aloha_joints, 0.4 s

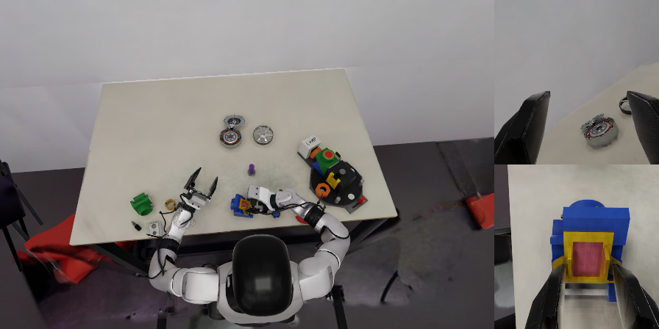R joints -50 -42 55 6 39 22 38, 302 6 45, 15 79 -59, 98 -18 2, 39. L joints -20 46 -29 22 -21 -48 -1, 361 143 179, 78 -52 35, -32 -81 -49, 60. Camera -100 35 1049, 49 -3 -87, -5 -100 0
[-0.344, 0.807, -0.506, 0.382, -0.362, -0.846, -0.014, 0.73, -0.865, -0.731, 0.967, 0.110, 0.674, 0.387, 0.668, 0.48]

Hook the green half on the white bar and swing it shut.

[-0.311, 1.057, -0.491, 0.404, -0.381, -0.871, -0.199, 0.73, -0.840, -0.863, 0.920, -0.002, 0.715, 0.400, 0.699, 0.48]
